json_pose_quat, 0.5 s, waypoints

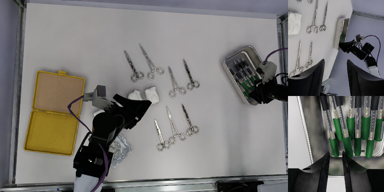R 401 -368 47, 33 21 -92, 48 -87 -3, 21. L 340 117 193, 70 -56 -45, 34 -29 90, 39. Camera 303 199 850, 10 -13 -99, -1 -99 13
{"right": {"position": [0.401, -0.368, 0.047], "rotation": [0.064, -0.950, -0.243, -0.188], "gripper": 0.021}, "left": {"position": [0.340, 0.117, 0.193], "rotation": [0.473, 0.770, 0.360, 0.232], "gripper": 0.039}}

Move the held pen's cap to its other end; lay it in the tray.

{"right": {"position": [0.402, -0.368, 0.153], "rotation": [0.058, -0.947, -0.245, -0.202], "gripper": 0.034}, "left": {"rotation": [0.472, 0.771, 0.360, 0.231], "gripper": 0.040}}
